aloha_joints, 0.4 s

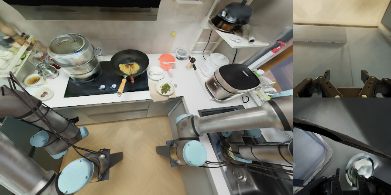R joints -9 -51 130 -180 -76 32, 117 -791 -113, 20 -21 -96, 74 -61 29, 33. L joints 118 -39 145 -231 -106 21, 368 543 -85, 61 2 -79, -3 100 -1, 77. Camera 67 -3 773, 45 -12 -89, -14 -99 7
[2.060, -0.681, 2.534, -4.030, -1.847, 0.366, 0.88, -0.150, -0.893, 2.271, -3.133, -1.333, 0.560, 0.38]

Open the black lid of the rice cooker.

[2.065, -0.687, 2.536, -4.027, -1.850, 0.370, 0.89, 0.032, -1.281, 2.445, -3.071, -1.455, 0.540, 0.29]
